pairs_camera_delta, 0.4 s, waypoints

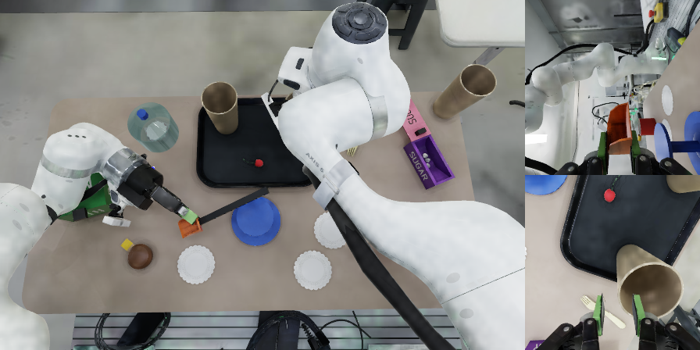R 113 -131 739, -3 18 98, -42 -89 15, 36. L -153 96 713, 81 56 -16, 1 25 97, 26. Camera 875, -1 -25 -97

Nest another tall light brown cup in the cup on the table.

R: position x=+0 y=+6 z=+29 rotation rx=+0.3 ry=+0.0 rz=-0.1 grip=-1 | L: position x=+0 y=+0 z=+0 grip=-26
